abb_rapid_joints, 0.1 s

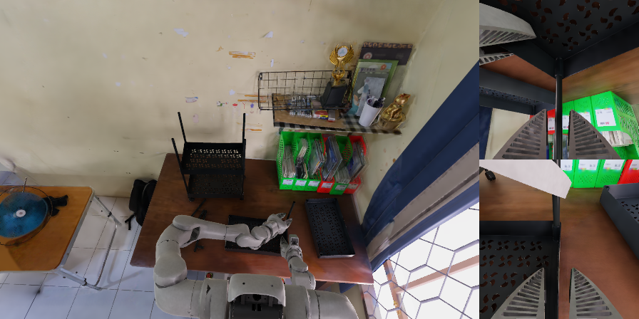R joints -104 0 -2 -120 1 -42 -3, 424 -215 29, 70 0 -71, 0 -100 0, 39. L joints 15 21 105 -95 105 -5 -41, 508 -203 131, 61 -54 -57, 66 75 0, 33. Camera -103 43 1389, 62 3 -78, 7 -100 2
T_ROB_R: MoveAbsJ [-103.7,-0.5,-2.4,-120.2,0.8,-41.9,-2.8], vmax, fine, tool0;
T_ROB_R: g_MoveTo 39.0;
T_ROB_L: MoveAbsJ [15.5,21.1,105.1,-95.4,104.6,-4.8,-41.0], vmax, fine, tool0;
T_ROB_L: g_MoveTo 33.0;

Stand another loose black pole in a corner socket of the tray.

T_ROB_R: MoveAbsJ [-103.9,-0.5,-2.4,-120.7,0.8,-41.7,-2.8], vmax, fine, tool0;
T_ROB_R: g_MoveTo 40.1;
T_ROB_L: MoveAbsJ [15.5,21.1,105.1,-95.4,104.6,-4.9,-41.0], vmax, fine, tool0;
T_ROB_L: g_MoveTo 34.3;
